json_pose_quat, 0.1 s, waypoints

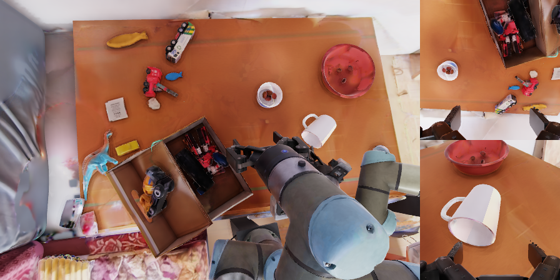R 300 116 89, 51 -45 -73, -68 -73 -3, 86. L 374 446 430, 48 0 -88, 2 100 1, 88. Camera 335 601 964, 10 -11 -99, -19 -98 9
{"right": {"position": [0.300, 0.116, 0.089], "rotation": [0.122, 0.865, -0.346, 0.343], "gripper": 0.086}, "left": {"position": [0.374, 0.446, 0.430], "rotation": [0.248, 0.009, 0.969, 0.005], "gripper": 0.088}}

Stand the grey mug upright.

{"right": {"position": [0.313, 0.104, 0.073], "rotation": [0.122, 0.866, -0.346, 0.340], "gripper": 0.040}}
